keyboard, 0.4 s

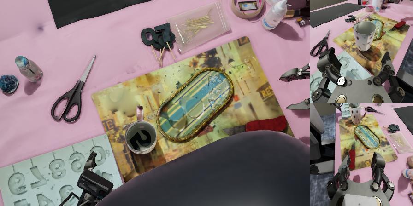R 306 878 218, -89 44 -14, -15 1 99, 65. L -81 926 55, 44 27 86, 89 0 -46, 120. Camera 1005, 0 98 22, 100 0 0

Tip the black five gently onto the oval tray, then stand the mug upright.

R> x1 L> d10 f2 s5 l1
